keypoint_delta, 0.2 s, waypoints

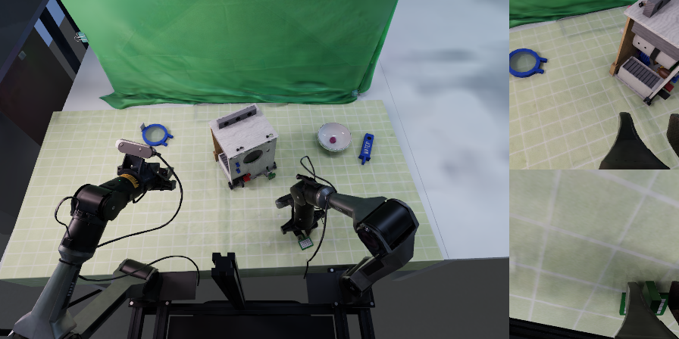R 157 913 281, 10 97 -24, 92 0 39, 27. L -229 646 364, 26 68 69, 95 -4 -32, 32. Camera 934, 0 87 49, 100 0 0

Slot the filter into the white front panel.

R500500500504500502496500498 L500500500504500499496500501
